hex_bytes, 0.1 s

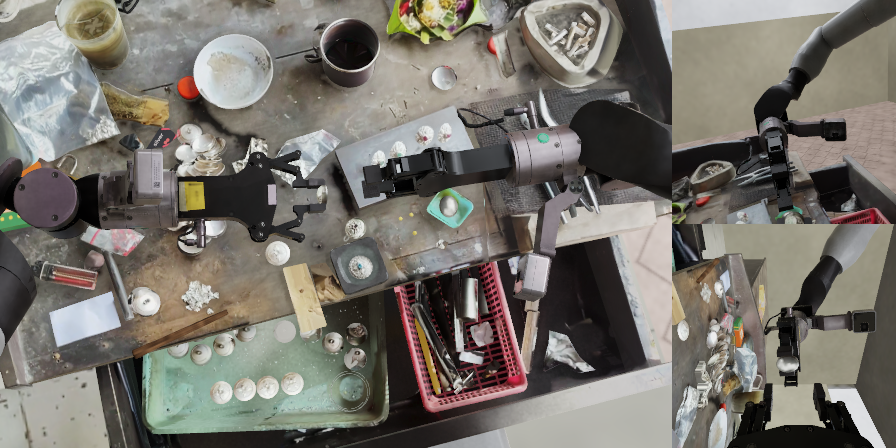R 44 824 251, -99 0 -16, 0 -100 1, 40. L -25 828 237, 99 12 6, 5 11 -99, 18. Camera 1116, 0 97 24, 100 0 0

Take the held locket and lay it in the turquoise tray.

8008008008008008006EA81E80881C84584B7B7FFF
